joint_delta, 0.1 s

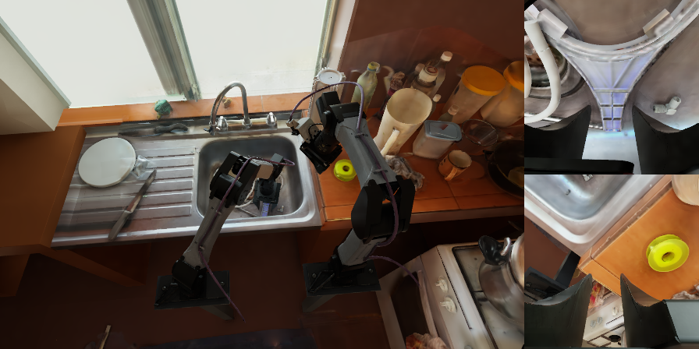R joints 6 92 87 -74 -9 -38, 297 -195 345, 17 18 -97, 70 -71 -1, 34. L joints -35 150 96 -35 0 -21, 326 -17 13, 0 -1 -100, -25 -97 0, 52. Camera -162 12 1085, 52 -2 -86, -8 -100 -2

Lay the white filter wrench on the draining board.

R500500500500500500499 L500500500500500500496
